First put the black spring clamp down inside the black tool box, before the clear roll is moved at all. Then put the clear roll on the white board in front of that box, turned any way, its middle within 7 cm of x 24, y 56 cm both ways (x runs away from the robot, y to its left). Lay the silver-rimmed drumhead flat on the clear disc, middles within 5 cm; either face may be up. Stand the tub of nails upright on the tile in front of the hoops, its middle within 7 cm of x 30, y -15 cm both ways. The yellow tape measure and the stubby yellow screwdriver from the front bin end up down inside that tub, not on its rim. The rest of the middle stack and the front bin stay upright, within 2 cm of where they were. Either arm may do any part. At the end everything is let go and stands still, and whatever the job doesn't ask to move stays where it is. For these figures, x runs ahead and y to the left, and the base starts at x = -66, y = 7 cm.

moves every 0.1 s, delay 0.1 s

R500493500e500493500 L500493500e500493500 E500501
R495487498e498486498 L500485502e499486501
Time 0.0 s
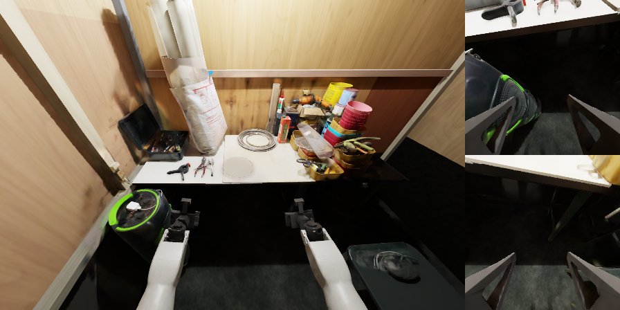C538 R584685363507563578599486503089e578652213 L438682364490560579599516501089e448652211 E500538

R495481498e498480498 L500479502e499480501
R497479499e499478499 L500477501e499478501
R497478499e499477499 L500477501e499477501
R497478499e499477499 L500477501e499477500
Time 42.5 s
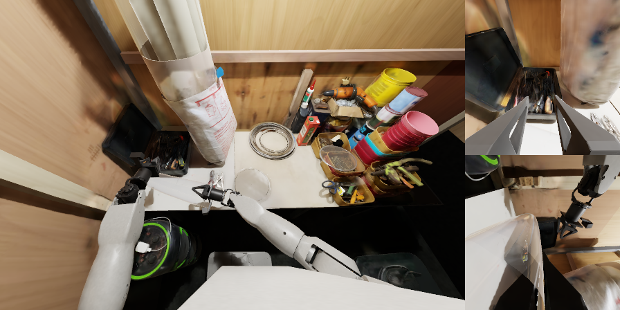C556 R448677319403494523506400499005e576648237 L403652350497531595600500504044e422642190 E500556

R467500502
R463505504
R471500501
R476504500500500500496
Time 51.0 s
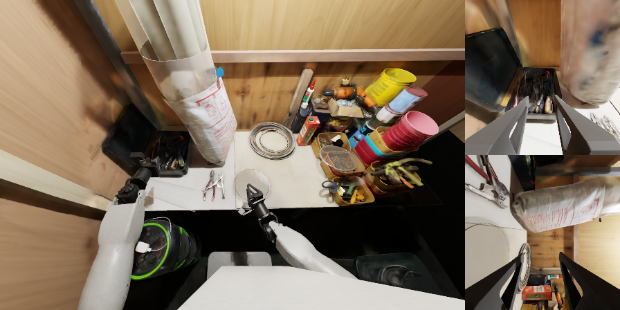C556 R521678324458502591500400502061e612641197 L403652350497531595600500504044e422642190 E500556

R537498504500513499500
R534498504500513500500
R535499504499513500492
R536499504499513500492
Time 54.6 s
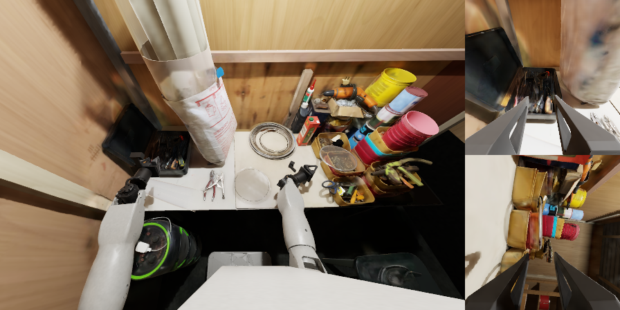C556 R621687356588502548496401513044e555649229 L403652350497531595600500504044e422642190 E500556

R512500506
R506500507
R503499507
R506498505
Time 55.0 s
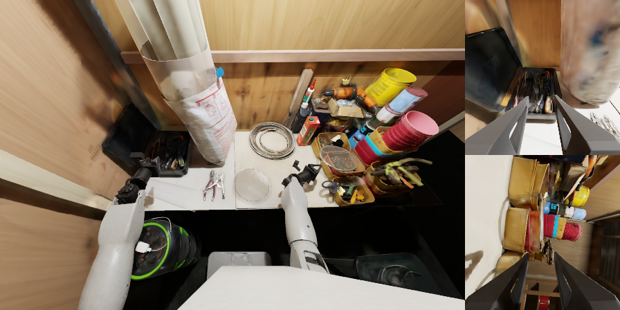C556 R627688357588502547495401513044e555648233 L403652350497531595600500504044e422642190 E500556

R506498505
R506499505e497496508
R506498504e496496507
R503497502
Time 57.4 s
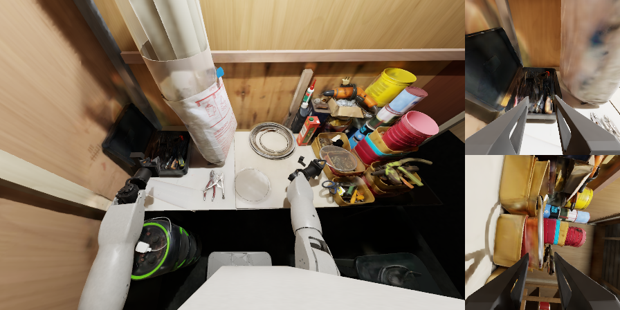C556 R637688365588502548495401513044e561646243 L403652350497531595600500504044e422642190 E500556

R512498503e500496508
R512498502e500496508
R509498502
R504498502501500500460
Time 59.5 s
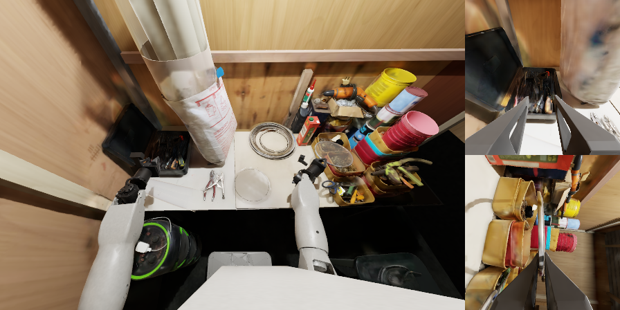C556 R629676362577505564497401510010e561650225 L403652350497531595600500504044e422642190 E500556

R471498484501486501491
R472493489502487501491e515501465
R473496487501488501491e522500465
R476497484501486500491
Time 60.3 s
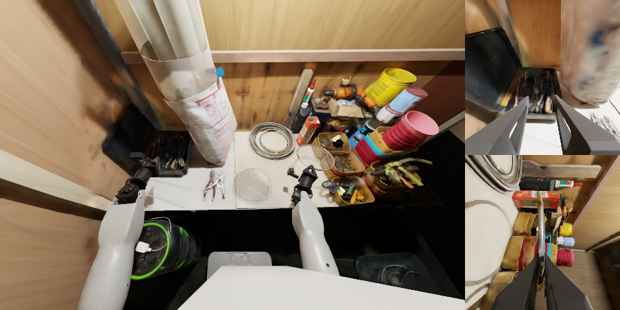C556 R607677353550507586500400508010e568651201 L403652350497531595600500504044e422642190 E500556

R476498486501487500491
R478500485501487501491
R477497489502488500491
R473499488501489500491
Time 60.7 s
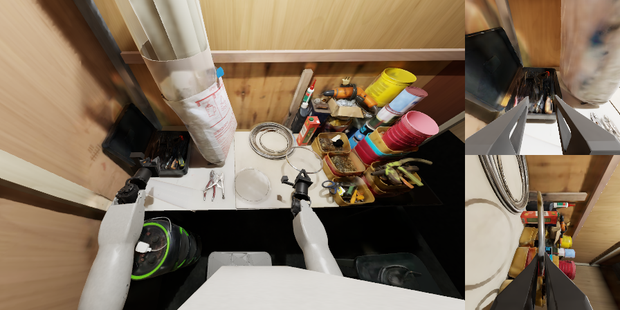C556 R597679348535508594502400508010e574649192 L403652350497531595600500504044e422642190 E500556

R469501487500488500491
R467500486500487500491
R469504485499488500491
R470505485498489499491
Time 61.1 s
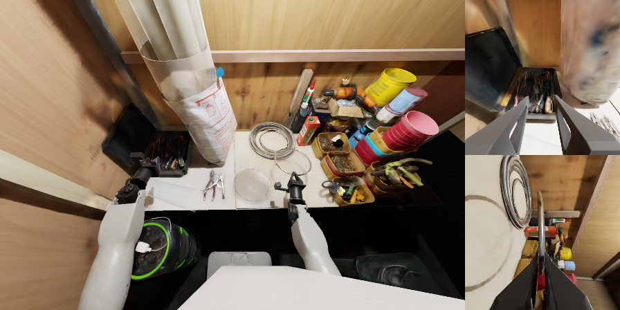C556 R582680343516508598502400508010e578648185 L403652350497531595600500504044e422642190 E500556

R468504485498489499491e517493488
R479499491499493499491e514495492
R478501490499492499491
R476503489498491499491
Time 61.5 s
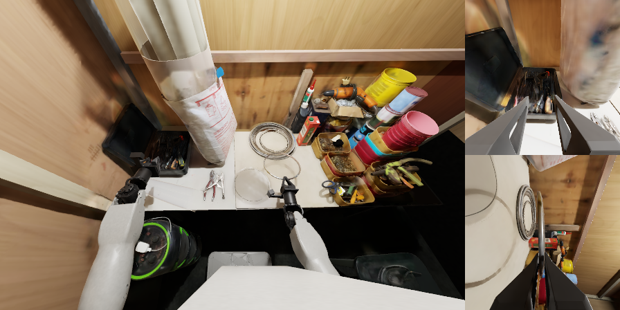C556 R571683338502511599499401511010e582646181 L403652350497531595600500504044e422642190 E500556

R468505487498489499491
R477504490499492499491
R479504490499493500491
R473505489499490500491
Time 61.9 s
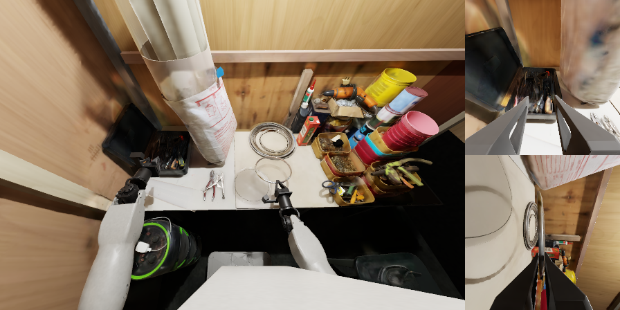C556 R561685335491514599498401514010e585645179 L403652350497531595600500504044e422642190 E500556

R468506487498488499491
R478504490499492499491
R479505491499493499491
R473507490498490500491
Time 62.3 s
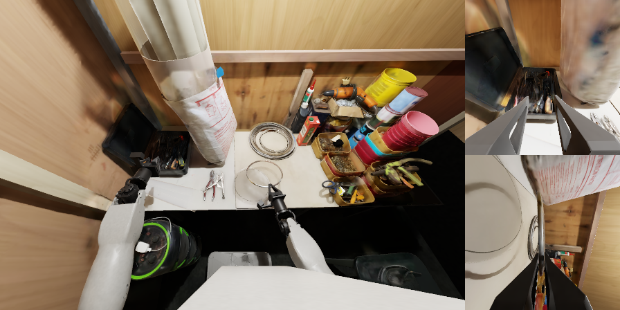C556 R550689330478517596496401517010e588644178 L403652350497531595600500504044e422642190 E500556

R471508489498488500491e514497505
R481505492499492499491e512498504
R490508497500496499491
R493508503500499499491
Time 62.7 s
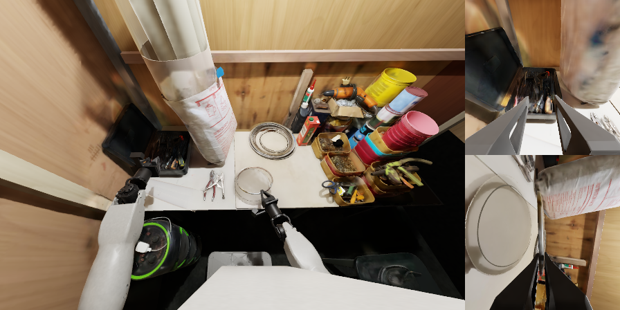C556 R540694324466521591493402520010e590644178 L403652350497531595600500504044e422642190 E500556

R491509503
R493504502500499500491
R493503502
R497503504
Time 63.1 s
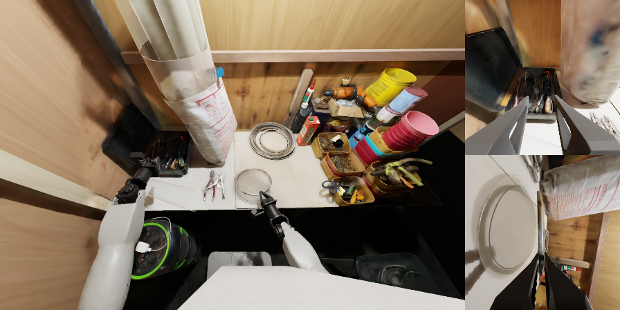C556 R539699324465523591491403522010e590644180 L403652350497531595600500504044e422642190 E500556

R498503505501500500491
R497503504
R496502503500499500491
R495501503
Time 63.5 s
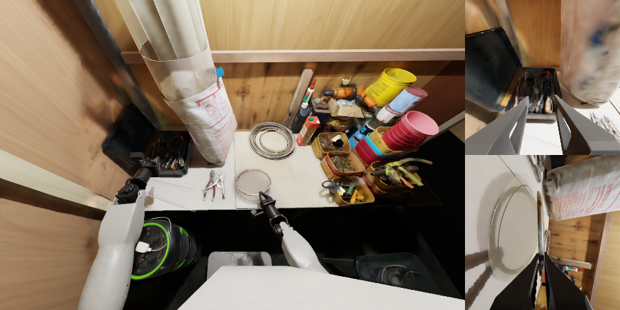C556 R539702325465524591491403522010e589645181 L403652350497531595600500504044e422642190 E500556

R496502503
R497501502
R498498502
R498497502
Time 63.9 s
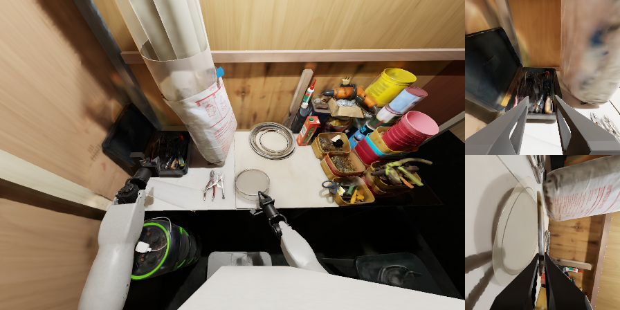C556 R538703325465523591491403522010e589645182 L403652350497531595600500504044e422642190 E500556

R498497501
R498497501
R498497501
R499498501
R499498501
R500498501
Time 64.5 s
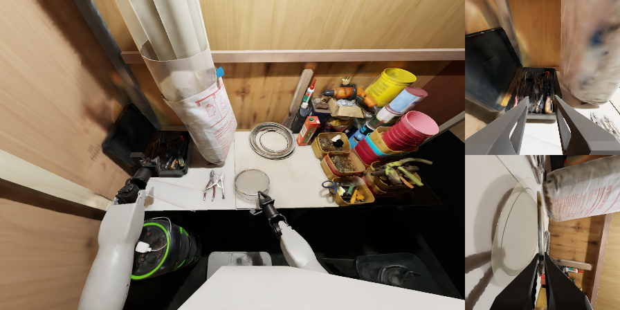C556 R537703326464523591491403521010e588646182 L403652350497531595600500504044e422642190 E500556

R500498500
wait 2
R500499500500500499540
R500499500500500499540
R500499500499500500540
R501499500499500500535
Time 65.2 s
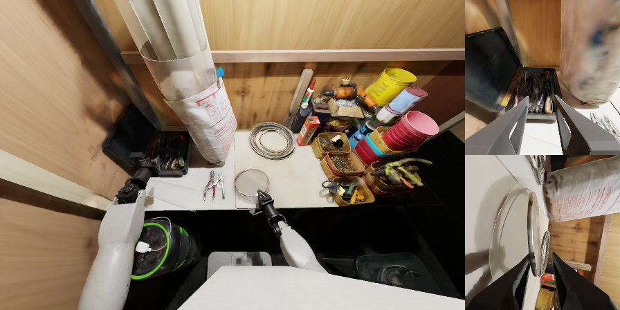C556 R537703325464523590491403521043e588646183 L403652350497531595600500504044e422642190 E500556

R501498500500500500522
R501499500500500500510
hold
hold
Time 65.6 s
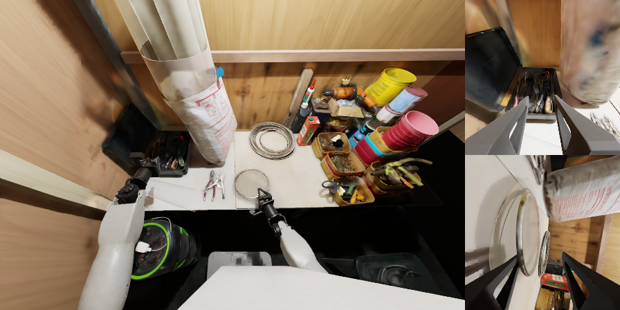C556 R537703325464523590491403521071e588646183 L403652350497531595600500504044e422642190 E500556

R501498500
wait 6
R499501502493500497500
R498502504485500494500
R497497507483500493500
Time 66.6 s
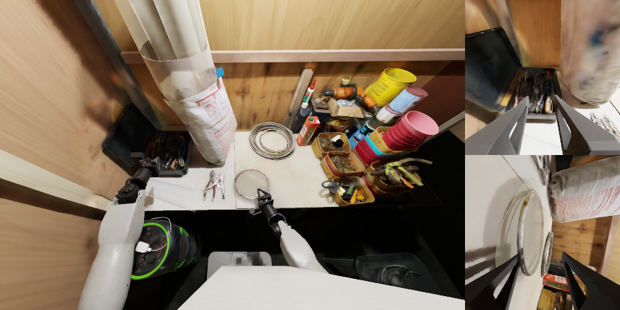C556 R537706325465533588488405530071e588646183 L403652350497531595600500504044e422642190 E500556

R497493510485500494500
R500493507487501494500
R501495502488501494500
R504496490493500497500
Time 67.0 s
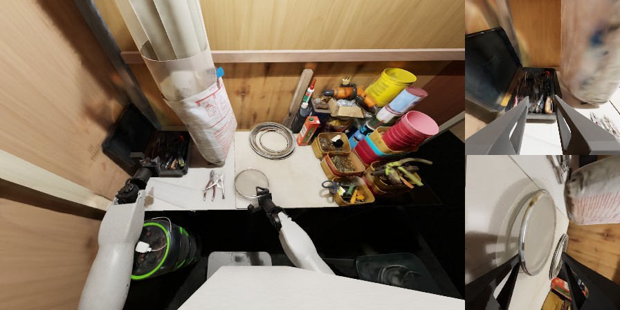C556 R536706327469555578480416551071e589646185 L403652350497531595600500504044e422642190 E500556

R506496481
R512488478499503503500
R515485475495506506500
R518474482493510509489e503490476
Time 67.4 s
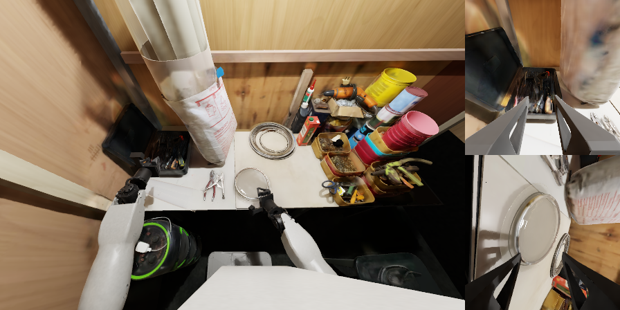C556 R538702322470558576482418555071e590645182 L403652350497531595600500504044e422642190 E500556

R517464490493512511489
R521464496494513512493
R526467499494514512500
R529477503495514511500
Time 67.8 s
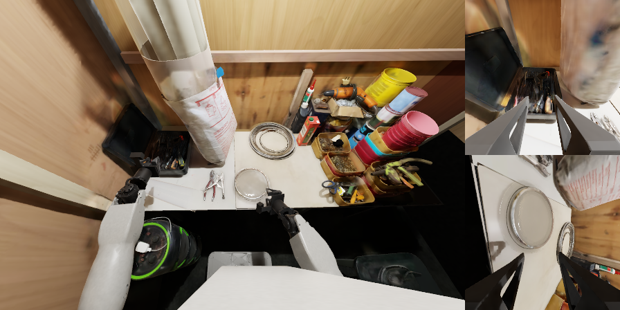C556 R547689319473561575504423564059e590643174 L403652350497531595600500504044e422642190 E500556

R529485504496514510500
R524491504497511507500
R526494506498510506495e497499501
R530495508498511507495e498500503
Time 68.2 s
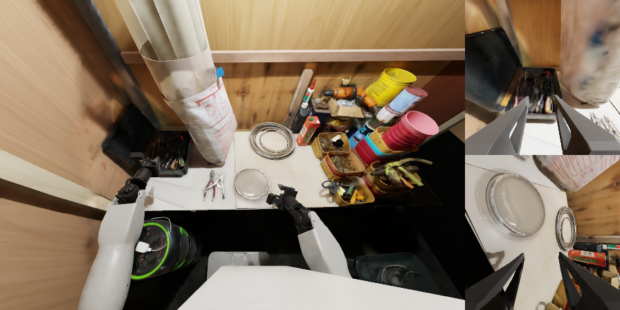C556 R559683322479561576524428565059e586643173 L403652350497531595600500504044e422642190 E500556

R532494510498511506500
R535493511498511506500
R531494511497511507500
R529493512498511507500
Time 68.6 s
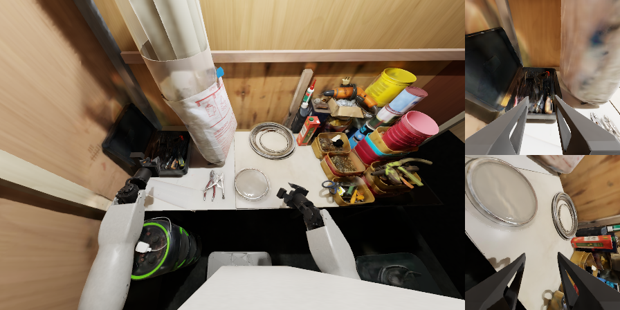C556 R572682324484562577540433563055e585643174 L403652350497531595600500504044e422642190 E500556

R532491514499512507495
R533492513498512507495
R531494512498511507500
R530493513498511507500
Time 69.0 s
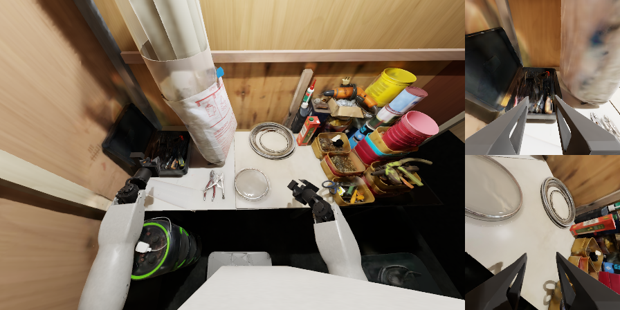C556 R585680329490563577556439557050e582645178 L403652350497531595600500504044e422642190 E500556

R532493513498511508500
R531492513498511507500e501503517
R532492513498511506494e502503518
R533492513498511507494
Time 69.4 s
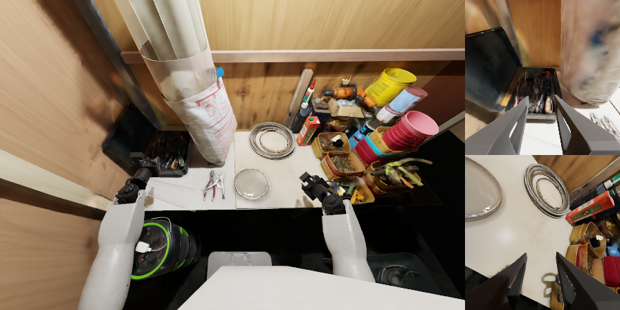C556 R597678333496565576570448548049e580647185 L403652350497531595600500504044e422642190 E500556

R532492513499511507500
R535491513499512506500
R531493513498512508500
R528493513498510508500
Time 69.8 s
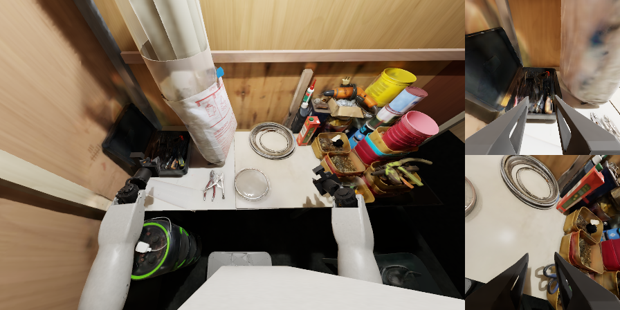C556 R611676337502567574581455538044e581649193 L403652350497531595600500504044e422642190 E500556

R530492514499511507492
R534491514498512507492
R532492513498511507495e505500526
R531492515499511507500
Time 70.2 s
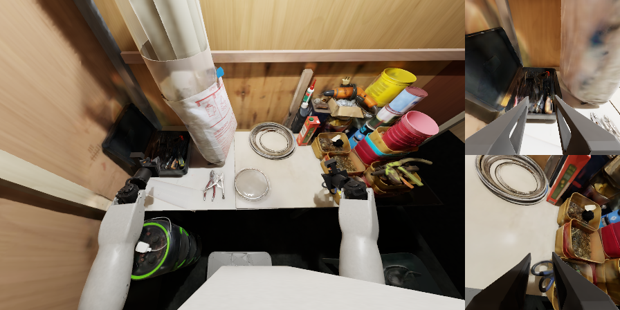C556 R624674342506569572590465526036e580650203 L403652350497531595600500504044e422642190 E500556

R533494515498512508500
R530494513498511507500
R526498518499508505500
R525505520499506504500
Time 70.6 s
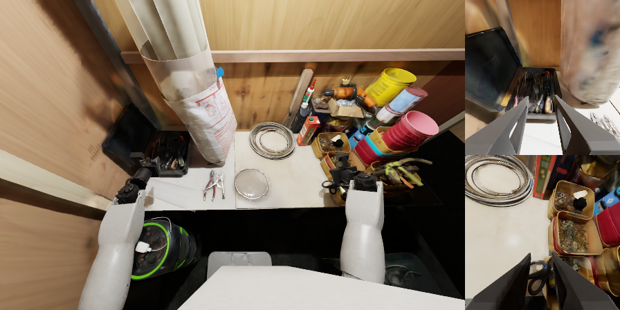C556 R635673346510572569596475512036e582650213 L403652350497531595600500504044e422642190 E500556

R524508520499505503500e499496533
R520508517500503501500e497496528
R512508516
R504510513
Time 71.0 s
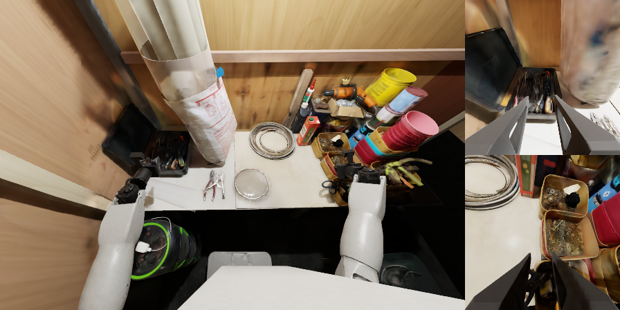C556 R645677353512573567597477507036e583649224 L403652350497531595600500504044e422642190 E500556

R502510510
R504507508
R504504508
R503502507e495497512
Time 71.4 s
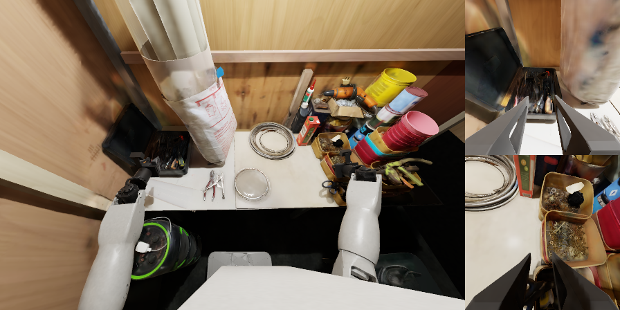C556 R646681356511573567597479507036e583649228 L403652350497531595600500504044e422642190 E500556

R503502506e494497512
R503502507
R501504506
R501502503
